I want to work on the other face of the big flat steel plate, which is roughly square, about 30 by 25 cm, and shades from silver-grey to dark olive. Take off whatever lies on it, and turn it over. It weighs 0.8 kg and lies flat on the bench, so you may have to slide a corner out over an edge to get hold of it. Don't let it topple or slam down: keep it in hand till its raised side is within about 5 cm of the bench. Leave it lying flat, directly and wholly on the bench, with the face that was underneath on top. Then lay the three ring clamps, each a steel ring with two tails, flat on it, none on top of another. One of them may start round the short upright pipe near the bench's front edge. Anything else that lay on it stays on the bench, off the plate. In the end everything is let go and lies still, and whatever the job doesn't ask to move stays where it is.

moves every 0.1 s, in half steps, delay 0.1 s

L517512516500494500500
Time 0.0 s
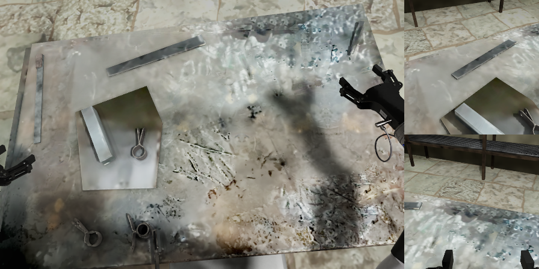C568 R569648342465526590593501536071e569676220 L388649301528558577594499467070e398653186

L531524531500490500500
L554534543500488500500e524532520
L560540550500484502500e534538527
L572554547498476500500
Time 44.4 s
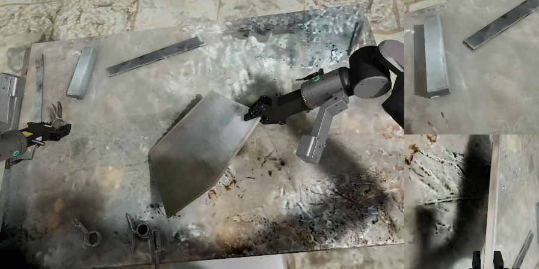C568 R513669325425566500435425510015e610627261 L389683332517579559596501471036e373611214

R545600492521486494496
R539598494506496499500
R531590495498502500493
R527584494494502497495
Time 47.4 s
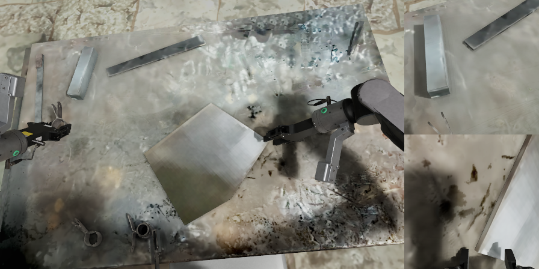C568 R529700324434575501425434501037e611631257 L389683332517579559596501471036e373611214

R516496499e508482501
R506496501e504484504
R504498502
R498498502
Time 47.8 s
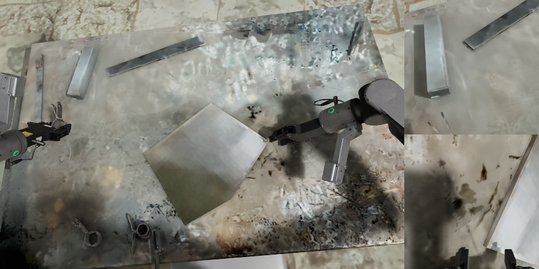C568 R532700324434575501425434502037e612629257 L389683332517579559596501471036e373611214

hold
hold
R496498500
R496498500
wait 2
R498486498500498500506 L526500498500506500490
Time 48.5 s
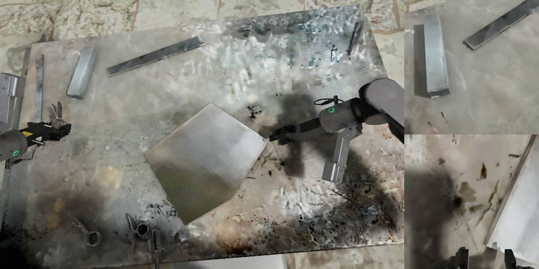C568 R532700324434575502425434502037e613628257 L389683332517579559596501471036e373611214

R502474498500498500506 L553500495500512500490
R506458503500500500509 L587502492500518498490
R508452503500500498506 L603504490498522500490
R508452503502500498508 L622506487498526500490
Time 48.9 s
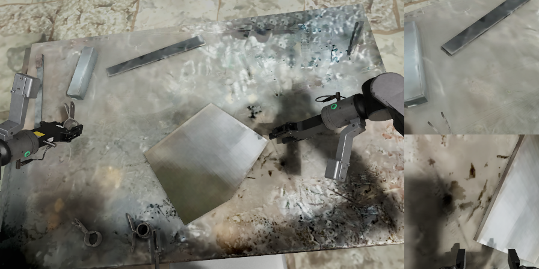C568 R533693323434575501425434502047e614626257 L403684331523579557592501461036e373612216

R506456503502500500506 L632504488500528498490
R506468501500500500506 L636502489500530498490
R504476500 L636502489500530500490
R504488500 L636500489500530500490e516552540
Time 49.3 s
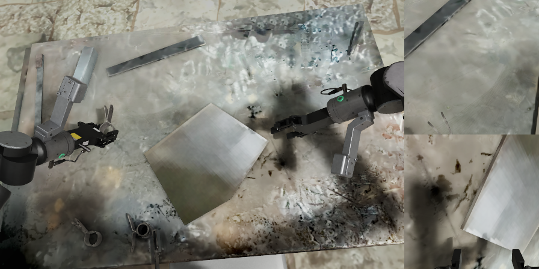C568 R533686324434575501425434502053e615623256 L426685328533579551584500446036e375617220

R502496500e504484500 L636500487500530498490e522558544
Re504484502 L638502487500528496490
R504500502 L638502485500530498490
L638500487500530498490
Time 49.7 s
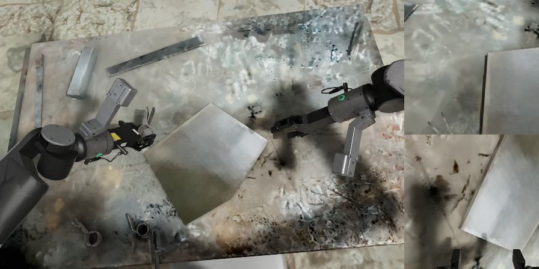C568 R533685323434575501425434502054e615621257 L451685326542579544572500431036e379626230

L636498487500530498490
L624506487500528498490
L611514490500524500490
L585530492500518500490
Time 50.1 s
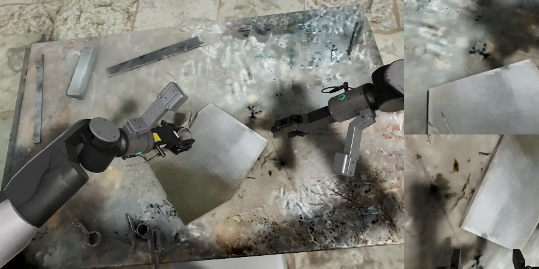C568 R533685324434575501425434502054e615620257 L476686323550579535557500418036e386634242

L567540492500514500490
L537552495500508500490
L520556496
Re502486502 L504550496
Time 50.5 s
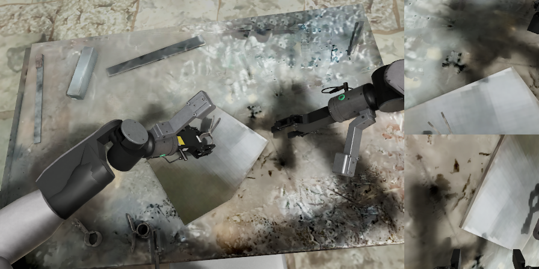C568 R533685324434575501425434502054e615620257 L488694323553579531550501413036e392638248

Re502484502 L502540496
L502522498
L504512498
L504504500500500500519
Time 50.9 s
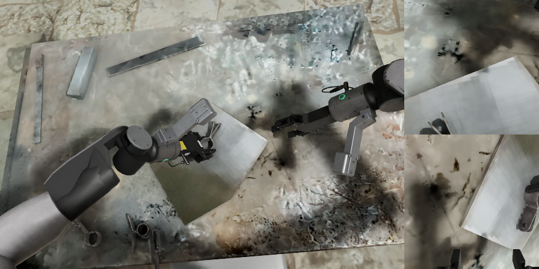C568 R534685324434575501425434502054e615619257 L488701322553579531550500413036e393640247

L502502498500500500519
L502502498500500500517
hold
hold
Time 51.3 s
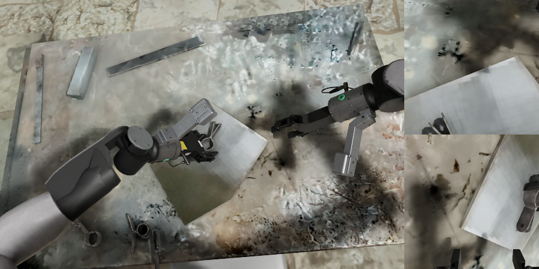C568 R533685324434575501425434502054e615619257 L488701323553579531550501414054e393640247

hold
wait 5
L496486498
L491474493
L481452492
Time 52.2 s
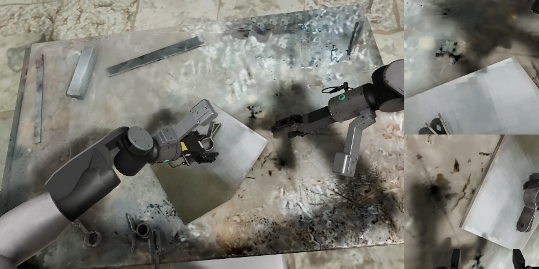C568 R533685324434575501425434502054e615618257 L488700321553579531550500413054e392639246

L475438492
L465434485502502500508
L456436474502504500508
L438452456502506500509
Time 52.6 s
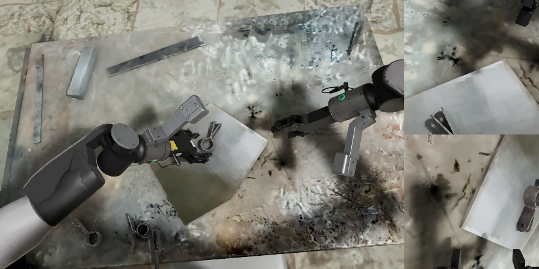C568 R533685324434575501425434502054e615618257 L483689318554579530549500413059e387634243

L427466443502510500505
L413490426500512502500
L407506415500514502500
L400520404498516502500
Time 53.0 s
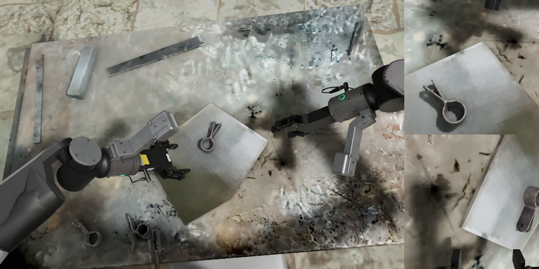C568 R533685324434575501425434502054e615618257 L469684305557578526541500409065e377622228

L399524402498516504500
L398524404498514504500
L401522402498514502500
L401524402498514502500
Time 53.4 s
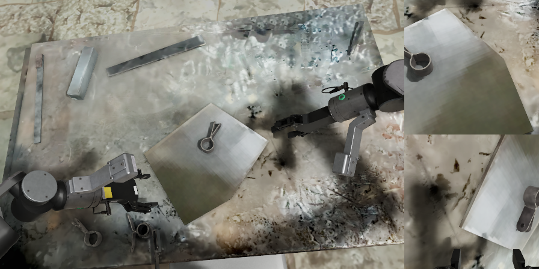C568 R533685324434575501425434502054e615618257 L449687283560578518527501404065e374604207

L400524404498514504500
L411520419498512504500
L424516431498508502500e514442477
L446512451498506502500e511456491
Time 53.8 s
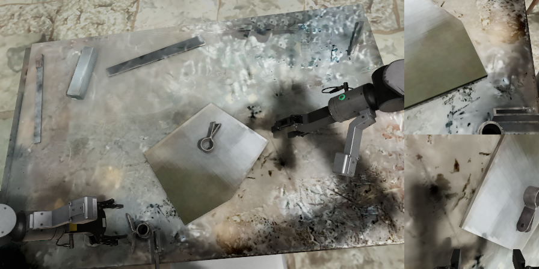C568 R533685324434575501425434502054e615618257 L434690269561578512518501402065e375592197

L459512464
L481506484
L490502495
hold
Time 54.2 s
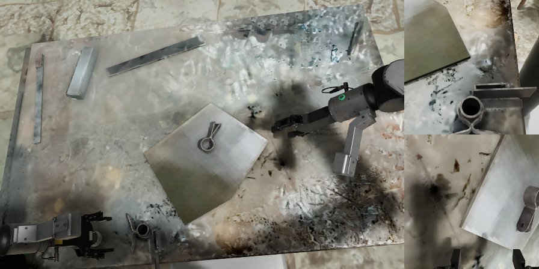C568 R533685324434575501425434502054e615618257 L428692263561579510516500401065e377587196

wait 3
L518504504
L537508508
L563514510
L573518513
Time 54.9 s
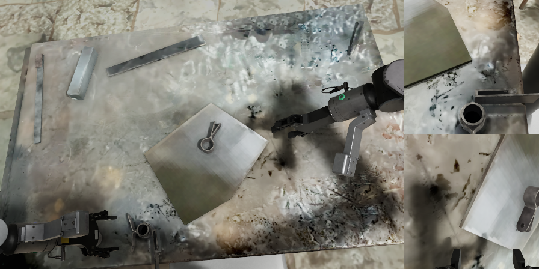C568 R533685324434575501425434502054e615618257 L432694264560579510517500401065e376589197

L571524511
L561528510
L544530504500502498494
L532530501500502498494
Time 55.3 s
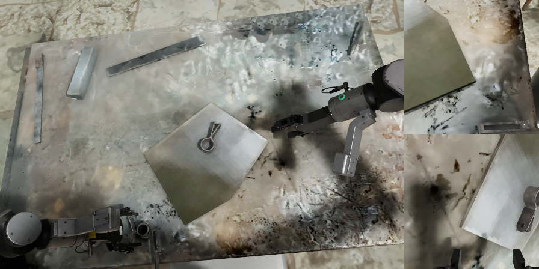C568 R533685324434575501425434502054e615618257 L444699266560579510516501401064e374597202

L516524499498500500488
L510518499498500500491
L504508500500500500460
L502504500500500500460
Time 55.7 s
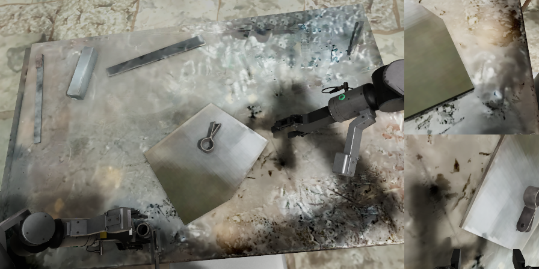C568 R533685324434575501425434502054e615618257 L448702266561579510515500401047e373601204

L500502500500500500460
L500502500500500500465
L500502500500500500465
L500502500500500500465
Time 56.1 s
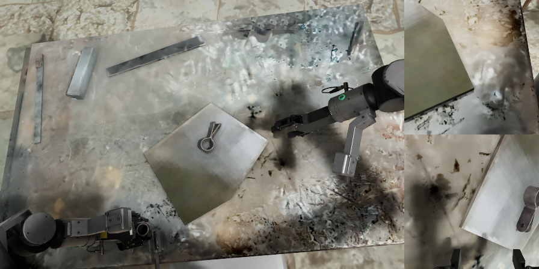C568 R533685324434575501425434502054e615618257 L448703266561579510515500401036e373601204

L498494500
L498484500
L500472500
L500464502
L500460504
L500458504
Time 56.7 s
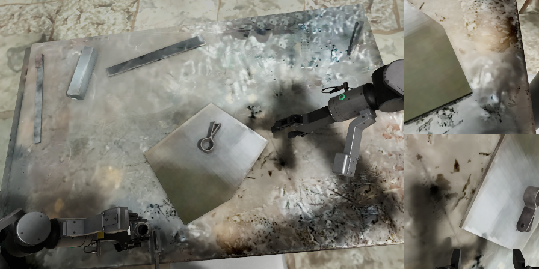C568 R533685324434575501425434502054e615618257 L448698266561579509515500401036e374598202

L500456504
L500452504
L500460504
L500470504
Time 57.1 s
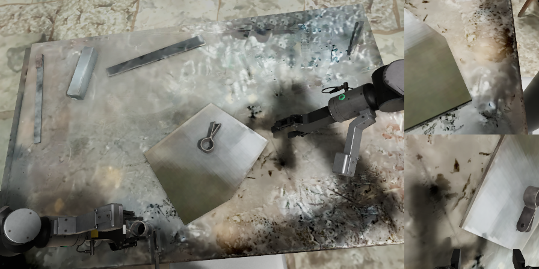C568 R533685324434575501425434502054e615618257 L448690266561579509515500401036e375593199

L502484502
L502492502
L502496502
L500496502
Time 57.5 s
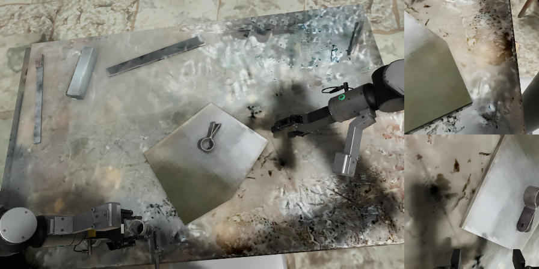C568 R533685324434575501425434502054e615618257 L448687266561579509515500401036e375592198

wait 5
L523502514
L544502528500502500490
L572500545500506498490
L585502556500508498490
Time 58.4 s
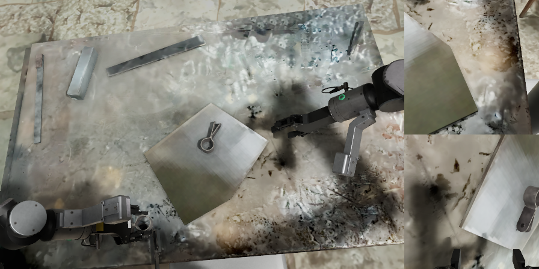C568 R533685324434575501425434502054e615618257 L455688271560580508515499401036e374602205

L602502568502508498490
L610502572502508498490
L612500573502508496490
L610502572502506496490
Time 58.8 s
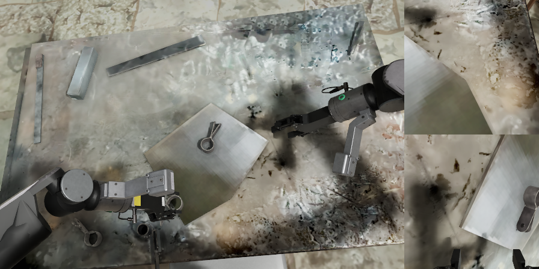C568 R533685324434575501425434502054e615618257 L475689284560580506510500400036e377623223

L593516559502506498490e558590588
L578528547e558574570
L553538531
L534544519498502498490
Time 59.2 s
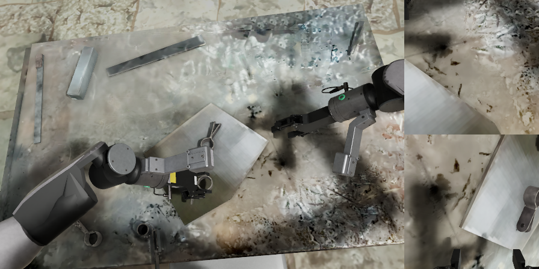C568 R533685324434575501425434502054e615618257 L489692294561579505507501400036e385636237

L515540509
L506538501
L500526498
L500516496
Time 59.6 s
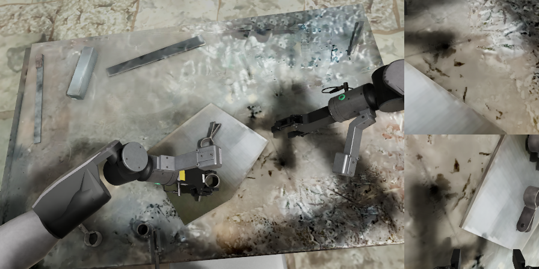C568 R533685324434575501425434502054e615618257 L492699296562579504506501400036e389640240

L502506498500500500519
L502504498500500500519
L502504498500500500517
L500504498
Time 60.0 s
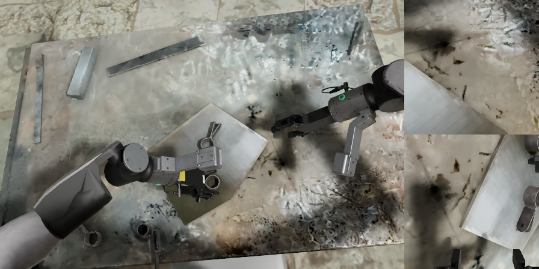C568 R533685324434575501425434502054e615618257 L492700296562579504506501400052e389641240

L500504498
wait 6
L496488500
L490476499
L480456500
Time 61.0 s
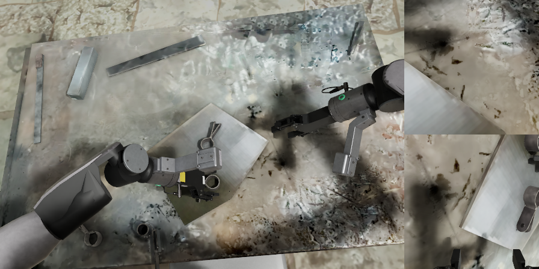C568 R533685324434575501425434502054e615618257 L491699295562579504506500400054e389640239

L476442502
L464436501502500502508
L454434496502500502508
L435448488502500500509
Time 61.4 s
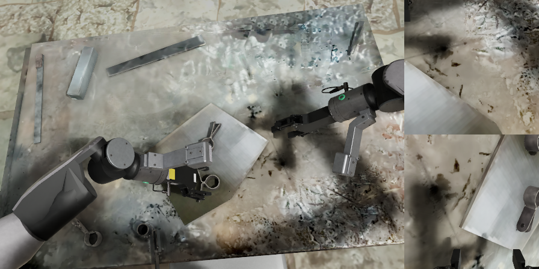C568 R533685324434575501425434502054e615618257 L485687294561579503506500400060e383633235

L421462481502502500505
L400486471
L389502462
L380514455498500502500e471426407
